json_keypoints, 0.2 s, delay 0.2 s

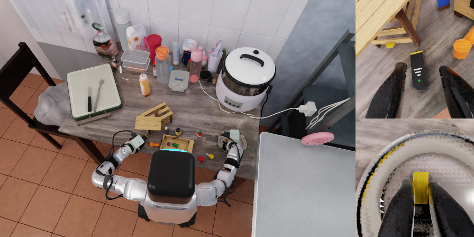R 378 -312 27, 70 3 -71, 2 -100 -3, 16. L 330 198 57, 71 -39 -58, -66 -65 -37, 38. Camera -176 -20 1191, 51 1 -86, 6 -100 2
{"right": {"points": [293.9, -315.7, 112.5, 377.8, -293.4, 27.7, 378.4, -329.9, 26.5]}, "left": {"points": [244.9, 244.9, 126.5, 311.0, 178.6, 45.9, 349.8, 216.7, 67.6]}}

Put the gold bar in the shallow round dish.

{"right": {"points": [294.3, -316.8, 106.6, 378.2, -289.3, 21.3, 379.0, -340.8, 21.1]}, "left": {"points": [256.4, 273.6, 123.2, 308.7, 198.6, 40.0, 347.0, 244.1, 44.4]}}
